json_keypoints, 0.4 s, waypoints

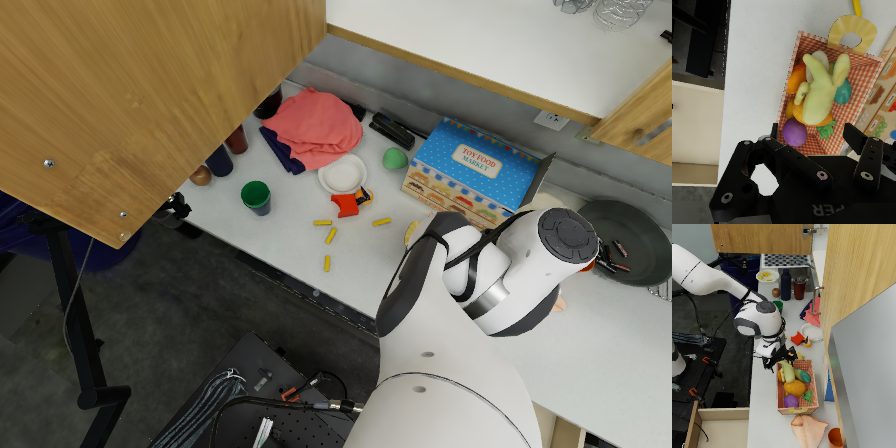R 604 -62 381, 16 3 -99, 90 41 16, 86. Camera 279 62 1053, 31 24 -92, 61 -79 0
{"arm": {"points": [584.9, -65.6, 499.4, 556.8, -83.7, 372.6, 652.1, -40.5, 389.6]}}

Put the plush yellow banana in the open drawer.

{"arm": {"points": [619.6, -38.6, 504.1, 583.8, -52.3, 378.7, 683.8, -19.7, 391.3]}}
